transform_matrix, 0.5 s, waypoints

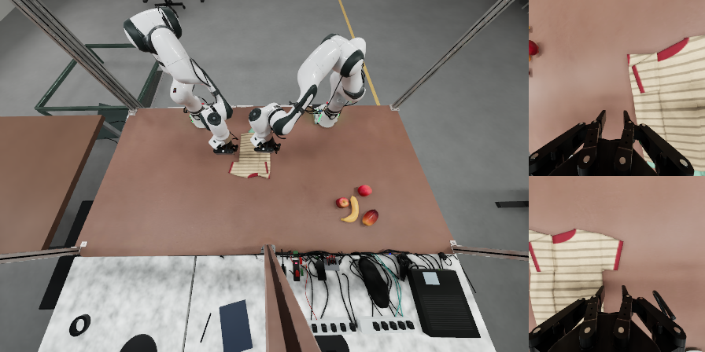R 352 -247 105, -1 1 -100, -1 -100 -1, 38. L 370 56 148, 2 31 -95, -21 -93 -30, 39. Camera 877 -12 1040, -35 1 -94, 1 100 0
right matrix: 1.000 -0.012 -0.010 0.352 -0.012 -1.000 0.009 -0.247 -0.011 -0.009 -1.000 0.105; gripper: 0.038
left matrix: 0.977 -0.211 0.019 0.370 -0.207 -0.929 0.308 0.056 -0.047 -0.305 -0.951 0.148; gripper: 0.039

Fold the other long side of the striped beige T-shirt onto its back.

right matrix: 1.000 -0.013 0.003 0.357 -0.013 -1.000 -0.010 -0.191 0.003 0.010 -1.000 0.058
left matrix: 0.922 -0.388 0.002 0.362 -0.385 -0.914 0.127 0.167 -0.048 -0.118 -0.992 0.180; gripper: 0.038
